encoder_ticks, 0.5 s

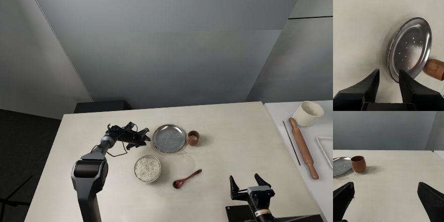R joints 3 0 -1 1 23 2, 175 -290 171, 96 2 -27, 1 -100 -2, 100. L joints 2 122 -81 -51 48 6, 444 132 55, 20 -58 -78, 30 -73 62, 30. Camera -45 33 914, 63 -2 -78, -6 -100 -2
2083,2044,2038,2060,2306,2070,100,2074,3435,1125,1473,2593,2119,30

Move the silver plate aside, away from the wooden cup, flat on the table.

2083,2044,2038,2060,2306,2070,100,2030,3525,1126,1343,2518,2233,23
